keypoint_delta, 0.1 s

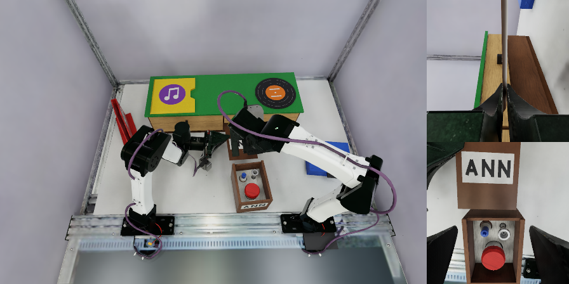R 112 739 398, -6 83 55, 99 -1 12, 91. L 35 843 498, 100 3 -7, -4 100 -7, 5. Camera 956, -2 87 50, 100 2 0

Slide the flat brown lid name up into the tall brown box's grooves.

R499500501496498504505498503 L500488503501490504499499500
